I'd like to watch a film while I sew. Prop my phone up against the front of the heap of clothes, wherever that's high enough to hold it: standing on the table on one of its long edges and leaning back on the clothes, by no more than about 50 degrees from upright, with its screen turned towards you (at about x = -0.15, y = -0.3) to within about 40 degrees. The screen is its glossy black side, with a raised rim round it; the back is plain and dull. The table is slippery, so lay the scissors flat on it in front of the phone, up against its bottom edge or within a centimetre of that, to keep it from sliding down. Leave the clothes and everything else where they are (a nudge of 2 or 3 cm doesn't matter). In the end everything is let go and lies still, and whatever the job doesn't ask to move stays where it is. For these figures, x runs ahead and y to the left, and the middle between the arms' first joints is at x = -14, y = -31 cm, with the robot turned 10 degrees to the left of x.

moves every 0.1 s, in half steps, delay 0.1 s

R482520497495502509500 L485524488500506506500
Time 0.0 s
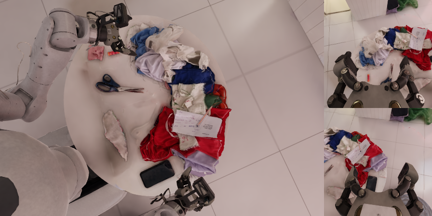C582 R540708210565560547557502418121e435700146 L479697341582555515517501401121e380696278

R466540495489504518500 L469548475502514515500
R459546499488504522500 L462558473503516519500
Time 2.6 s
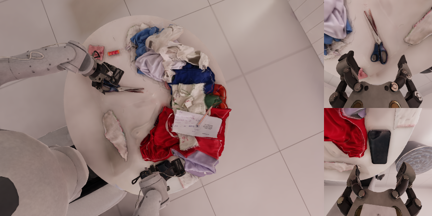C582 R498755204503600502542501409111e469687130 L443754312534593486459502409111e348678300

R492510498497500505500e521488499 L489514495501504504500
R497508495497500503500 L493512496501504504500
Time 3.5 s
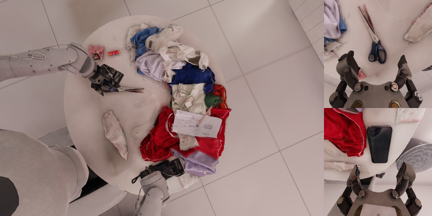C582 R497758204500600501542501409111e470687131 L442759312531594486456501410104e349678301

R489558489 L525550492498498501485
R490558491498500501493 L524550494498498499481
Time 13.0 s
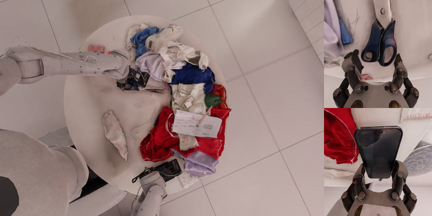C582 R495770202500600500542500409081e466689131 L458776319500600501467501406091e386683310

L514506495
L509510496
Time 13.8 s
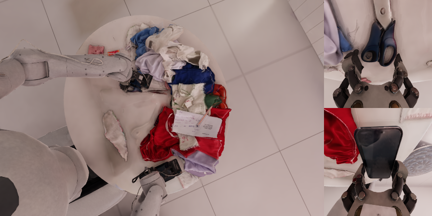C582 R495770202500600500542500409081e466689131 L460780318500600500468500405091e389684309

L503500505500500500514
hold
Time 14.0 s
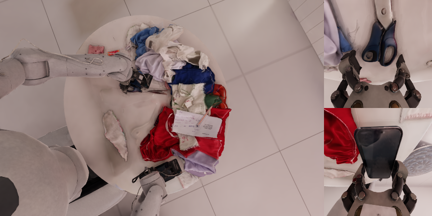C582 R495770202500600500542500409081e466689131 L460780319500600500468500405105e389684309

hold
hold
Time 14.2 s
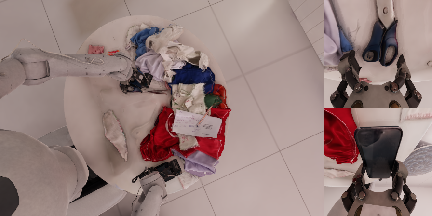C582 R495770202500600500542500409081e466689131 L460780319500600500468500405105e390684309

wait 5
R487478517504496493490 L500486500
R477454533509492484490 L500472500
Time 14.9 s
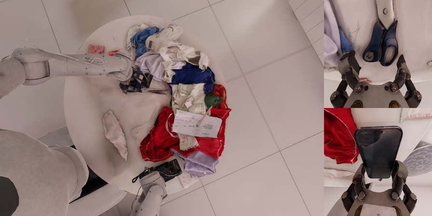C582 R496769202502600501542500409081e466689131 L460779318500600500468500405105e389683309

R467450539509490482490 L499466502
R467472547505490491490 L498464501502494499500
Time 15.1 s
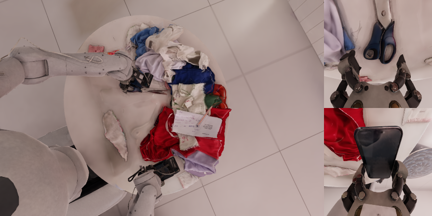C582 R493763207509599504545500411081e466689130 L461775318500600500468500405105e388683310

R467486562503492497490 L498458501501490498500
R473490571503494497490 L498454501501492498500
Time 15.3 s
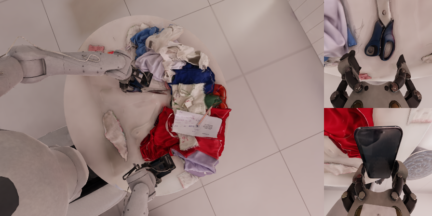C582 R490762212510599505547499412081e466690133 L461771318501600500471500404105e386682311

R474492574502494501490 L497466505501486498500
R475498576499494502490e496522569 L495476503501480496500e481486516
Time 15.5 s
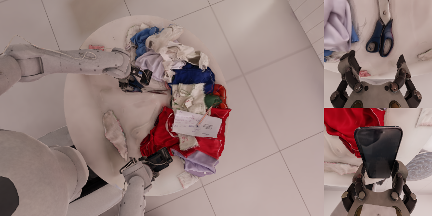C582 R487762218510599505549500413081e467692138 L461767319502600500475501403105e385682312

R477498579500494500490e491522574 L493482504501478496500e481486518
R479498556 L495488505501488498500
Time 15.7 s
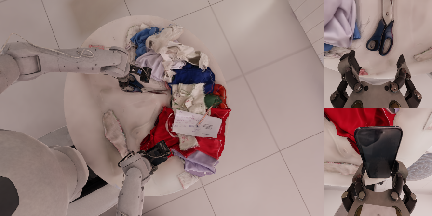C582 R485762225510599505550499414081e466694145 L460765319503600501484502401105e383681313

R481498555501496502490 L496488501501486496500
R481500563 L495486503501480496500
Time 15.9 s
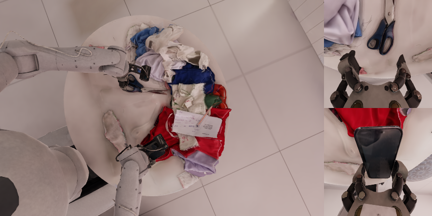C582 R484762230509599505551499414081e466695150 L461764319504600501488502401105e382680314

R475498578499494502490 L495484503501478496500
R481496555 L495490503501484498500e490486514
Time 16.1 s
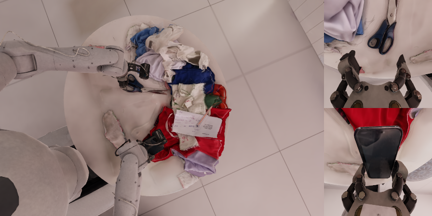C582 R481762237509600505552500415081e466695156 L460763320506600502496502400105e381680314

R484496554e480508553 L496490501501484496500e489484518
R481500563500496500490e473508563 L497488505501480496500
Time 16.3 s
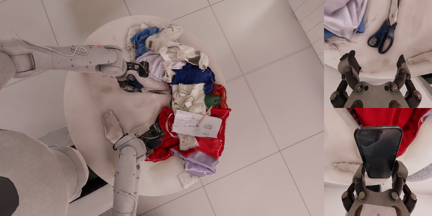C582 R481762241510599504554498416081e465696161 L460762320506600503502502400105e380679315

R467500578501494504490 L497484503500478494500
R477498554 L493492502501486498500
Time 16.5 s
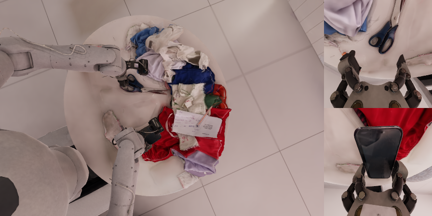C582 R478762248507600504555500416081e463696167 L460761320508600503510502401105e378678316

R484504554499496502490 L495490503501484496500
R483514562497496503490 L495488503501478496500e487490509
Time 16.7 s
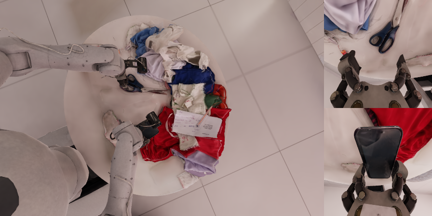C582 R477763252507600504556500417081e462695173 L460760320509600504515502401105e377678316

R476516572499494504490e468488580 L495486503502476494500e485488510
R479526571498494506490e465482584 L495486503501476496505
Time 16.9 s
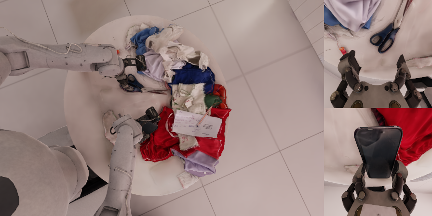C582 R476764259506600503558499418081e460694180 L459758321511599505524503403105e376677316

R479536563496496507490 L496486501499478496505
R482534551494496507490 L495488503499480496500
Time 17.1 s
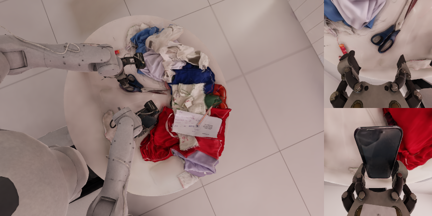C582 R474769265504600502559499419081e457692188 L459757321512599506532502405109e375677316

R488524544497496505490 L496490501501484496500
R492522531 L496490501501484496500e492490508
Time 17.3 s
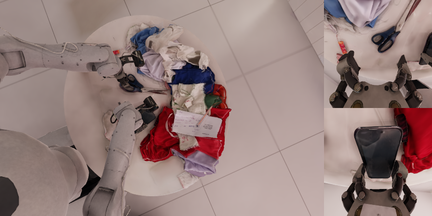C582 R473772269502600501560499420081e456689194 L459756321513599507538501408110e373677316

R495522519499498504490 L496490501501484496500e491488510
R495520511 L495492503501486498500
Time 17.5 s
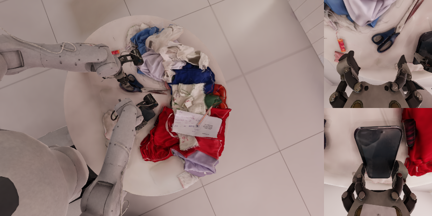C582 R472774271501600500561500421081e455687198 L459755321514599508544501410110e373676317

R497516512 L498492499501488498500
R497512512 L498494501501490498500
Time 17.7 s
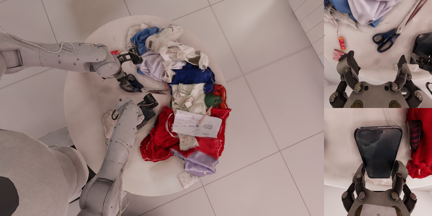C582 R472776271500600500561500421081e454685200 L458754322514599509548501412110e372676317

R497510510 L498494499501492498500
R498506508499498502490 L498496499501494498500
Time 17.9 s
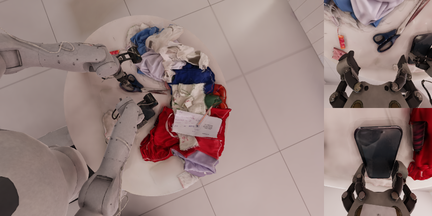C582 R472778272500600500561500421081e454684202 L458754322514599509550501414110e372676317

R497508505e508484515 Le499490510
R499510504 Le501488513
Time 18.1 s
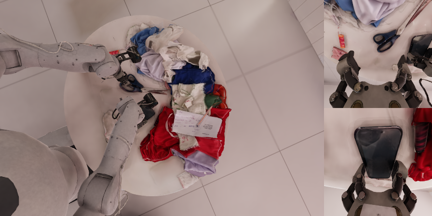C582 R471779273498600500561502421081e455683203 L458754321515598509551500414110e371675317

R506508500
R502502501499500498522
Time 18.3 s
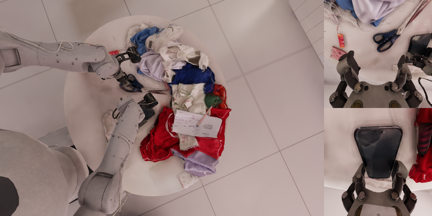C582 R472779273499600500561500421081e455682204 L458754322515598510551501414110e371675318

R500500500500500500522
R498502499500500500519
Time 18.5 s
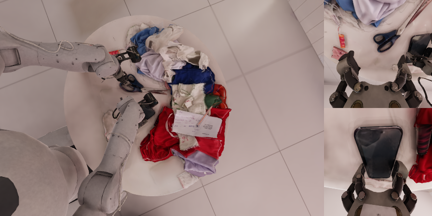C582 R472779273499600500561500421097e455681205 L458754322515598510551501414110e371675318

R498502499500500500505
hold
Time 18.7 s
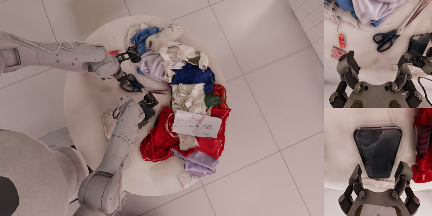C582 R472780273500600500561500421101e455681205 L458754321515598509551500414110e371675318

hold
hold
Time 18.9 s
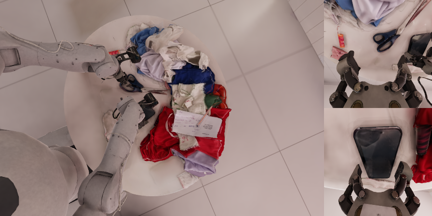C582 R472780273499600500561500421101e455682204 L458754321515598509551501414110e371674318

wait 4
R500482500
R500464500
R507444498
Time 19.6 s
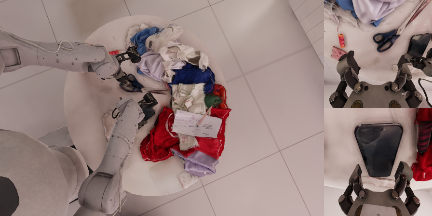C582 R471776273498600499561500421101e456683202 L458754321515598509551501414110e371674318

R509434490
R511444490
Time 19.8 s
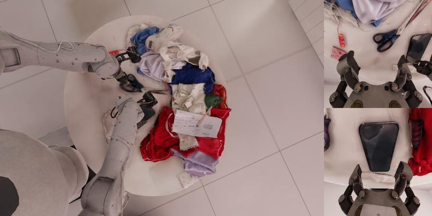C582 R471769272498600499561500421101e458685199 L458754321515598509551501414110e371674318

R517456474503500495500
R523458454504502493500 Le504490509
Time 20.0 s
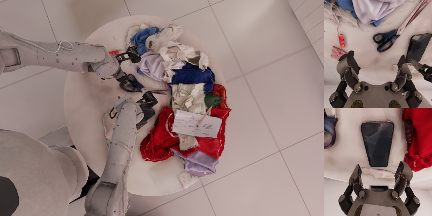C582 R472764270499600500561501421101e460688193 L458754321515598509551501414110e371674319

R520470458502502494500 Le503490511
R521484452502502492500 L509504475500498500500
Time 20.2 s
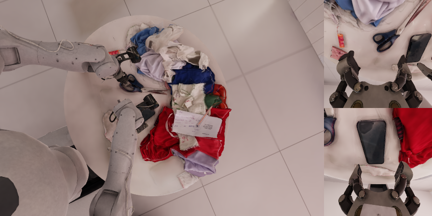C582 R474761266501600501560500420101e463690188 L458754322515598510551501414110e372674319

R525488438505502491500 L518506447501496498500
R527490431504504493500e535514416 L521508429499498498500
